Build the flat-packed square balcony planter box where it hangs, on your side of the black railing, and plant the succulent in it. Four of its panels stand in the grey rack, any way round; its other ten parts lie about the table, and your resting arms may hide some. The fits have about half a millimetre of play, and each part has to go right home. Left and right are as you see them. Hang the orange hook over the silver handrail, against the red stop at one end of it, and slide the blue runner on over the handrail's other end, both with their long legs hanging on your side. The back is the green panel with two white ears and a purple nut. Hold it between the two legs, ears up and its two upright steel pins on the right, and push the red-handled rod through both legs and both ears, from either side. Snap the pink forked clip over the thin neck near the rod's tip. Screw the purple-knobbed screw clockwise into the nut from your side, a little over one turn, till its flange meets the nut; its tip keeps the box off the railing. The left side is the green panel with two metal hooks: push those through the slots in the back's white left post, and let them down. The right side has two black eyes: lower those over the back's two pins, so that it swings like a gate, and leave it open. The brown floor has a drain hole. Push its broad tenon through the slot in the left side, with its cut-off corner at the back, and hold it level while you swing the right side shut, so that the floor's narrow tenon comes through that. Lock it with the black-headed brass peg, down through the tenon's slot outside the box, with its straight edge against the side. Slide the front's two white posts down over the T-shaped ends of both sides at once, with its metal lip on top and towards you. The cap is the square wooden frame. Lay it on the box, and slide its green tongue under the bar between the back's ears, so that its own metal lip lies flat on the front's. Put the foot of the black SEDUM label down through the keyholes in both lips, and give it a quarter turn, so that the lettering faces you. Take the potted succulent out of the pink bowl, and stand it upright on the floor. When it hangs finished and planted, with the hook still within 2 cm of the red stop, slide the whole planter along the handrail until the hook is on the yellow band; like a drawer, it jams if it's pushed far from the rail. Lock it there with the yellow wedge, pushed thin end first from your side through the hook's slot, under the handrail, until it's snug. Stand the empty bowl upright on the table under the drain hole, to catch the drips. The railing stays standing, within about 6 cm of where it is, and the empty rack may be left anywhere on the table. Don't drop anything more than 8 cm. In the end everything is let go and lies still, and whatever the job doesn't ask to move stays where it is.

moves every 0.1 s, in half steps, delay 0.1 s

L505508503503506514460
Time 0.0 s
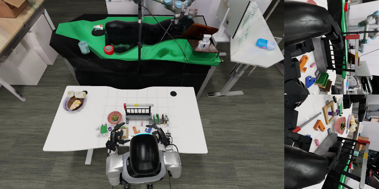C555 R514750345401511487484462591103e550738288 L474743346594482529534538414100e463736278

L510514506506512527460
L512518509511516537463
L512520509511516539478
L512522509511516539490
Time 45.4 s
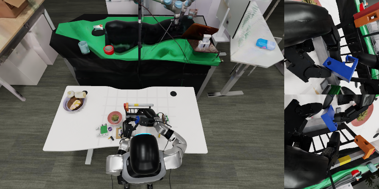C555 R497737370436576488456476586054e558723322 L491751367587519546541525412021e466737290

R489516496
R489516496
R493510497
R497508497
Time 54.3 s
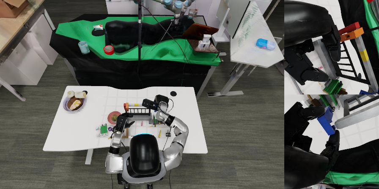C555 R524723388476597496495503600043e557702335 L484734364591529531530506405033e457735295

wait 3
R494500501
R486498503502502500490
R482498502
R482500500
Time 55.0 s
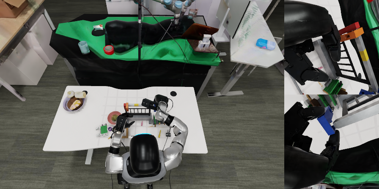C555 R523723388476597497495502600043e556702336 L484734364591529531530506405033e457735295

R484502500
R484502502
R480500503
R476500502
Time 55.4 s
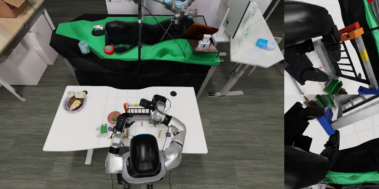C555 R519723388476597497496502600043e553702337 L484734364591529531530506405033e457735295

R471502500
R469502499
R463502500
R459502499
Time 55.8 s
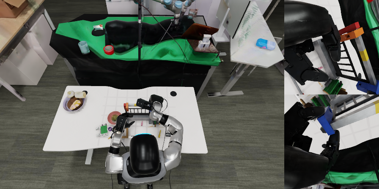C555 R514723388476597497496502600043e549702338 L484734364591529531530506405033e457735295

R455502500
R452502499
R469502499
R473502500499500496490
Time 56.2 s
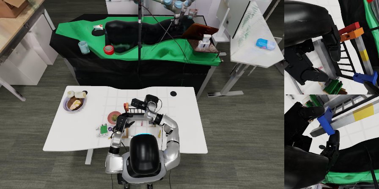C555 R506723388476597498496502600043e542701340 L484734364591529531530506405033e457735295

R471502499
R469502499
R481502498
R484502500
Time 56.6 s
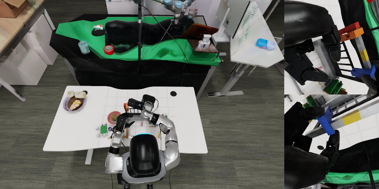C555 R502723388476597497496502600043e537701340 L484734364591529531530506405033e457735295

R484502500
R482502500
R481502498e479508497
R481502498e479508497
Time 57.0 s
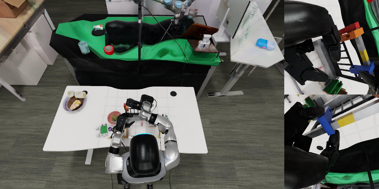C555 R499723388477597497497502600043e535701340 L484734364591529531530506405033e457735295

R484502500
R489502498
R494500499
R496500499
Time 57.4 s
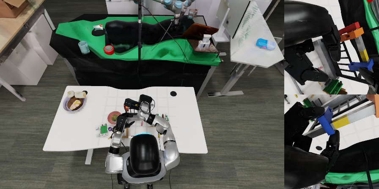C555 R497723388477597497497502600043e532702340 L484734364591529531530506405033e457735295

R496502499
R495502497
R495500497
R496502499
R496502499
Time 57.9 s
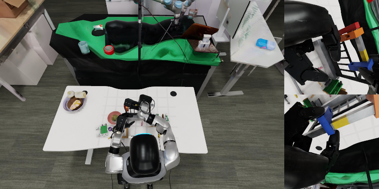C555 R496723388477597497497502600043e532702340 L484734364591529531530506405033e457735295

hold
hold
hold
R500500500498500500520
R500500500498500500520
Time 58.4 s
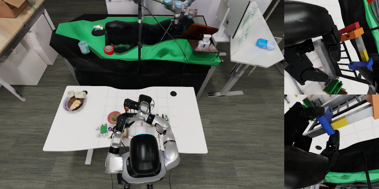C555 R496723388477597497496502600043e531702340 L484734364591529531530506405033e457735295

R500500498498500500516
R500500498500500500511
R500500498500500502508
R500498500500500502507
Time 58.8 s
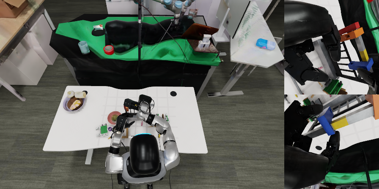C555 R496723388478597497496502600050e531701340 L484734364591529531530506405033e457735295

R500500500500500500506
R502500501498500500506
R507488503500502500505
R508476500500500500505
